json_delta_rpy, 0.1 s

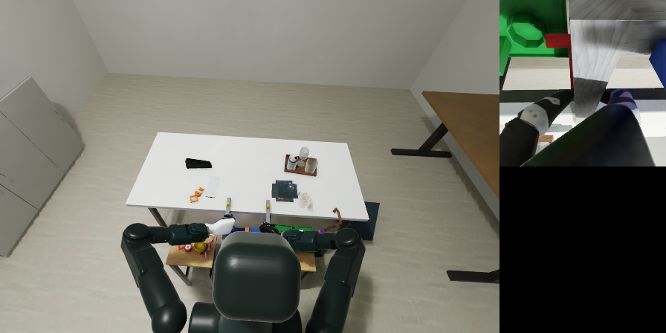R 440 -75 3, 61 7 -79, -8 100 3, 20, tips 7 77 187, 23 119 186, 7 87 132, -14 98 127, -34 112 121. L 454 143 35, 65 -2 -76, 0 -100 2, 40, tips 10 97 186, 0 141 196, 15 94 146, 37 102 140, 57 114 132. Camera -41 1 1134, 62 4 -78, 10 -99 2

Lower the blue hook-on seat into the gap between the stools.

{"right": {"grip": 0.00}, "left": {"position": {"x": 3.2, "y": 6.1, "z": 4.9}, "rotation": {"roll": -1.7, "pitch": 0.7, "yaw": 2.1}, "grip": 0.46}}
